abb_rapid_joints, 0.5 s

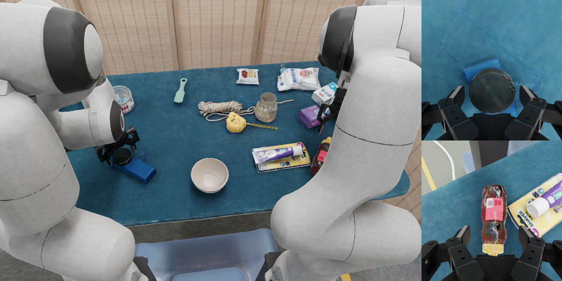R joints -10 27 -16 -113 8 104 131, 415 -434 95, -51 26 -82, 45 89 0, 68. L joints -19 9 21 -157 -11 165 -71, 392 274 44, 0 0 -100, 61 -79 0, 78. Camera -200 0 871, 62 -3 -79, -4 -100 0
T_ROB_R: MoveAbsJ [-9.5,27.1,-15.9,-112.9,7.7,103.9,131.4], vmax, fine, tool0;
T_ROB_R: g_MoveTo 67.9;
T_ROB_L: MoveAbsJ [-19.3,8.5,20.8,-157.0,-11.0,164.9,-71.4], vmax, fine, tool0;
T_ROB_L: g_MoveTo 77.6;

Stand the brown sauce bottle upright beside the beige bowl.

T_ROB_R: MoveAbsJ [-9.1,28.3,-15.2,-122.7,9.3,114.6,130.8], vmax, fine, tool0;
T_ROB_R: g_MoveTo 68.0;
T_ROB_L: MoveAbsJ [-20.1,6.8,22.1,-157.5,-8.5,163.7,-73.2], vmax, fine, tool0;
T_ROB_L: g_MoveTo 85.0;
